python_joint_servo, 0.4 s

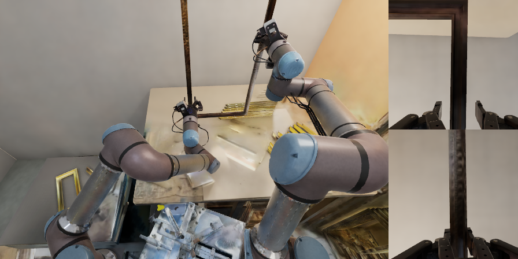R joints 79 -74 84 -190 -79 1, 786 -357 615, 100 0 0, 0 100 1, 27. L joints 40 -38 82 -223 -40 -1, 765 -6 264, 100 0 0, 0 100 -2, 54. Camera -64 -16 940, 66 -1 -75, -3 -100 -2
right.servo_j([1.372, -1.290, 1.472, -3.315, -1.370, 0.016])
right.gripper.move(0.027)
left.servo_j([0.698, -0.660, 1.426, -3.890, -0.695, -0.015])
left.gripper.move(0.054)

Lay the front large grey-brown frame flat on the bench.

right.gripper.move(0.000)
left.servo_j([0.706, -0.651, 1.409, -3.880, -0.703, -0.017])
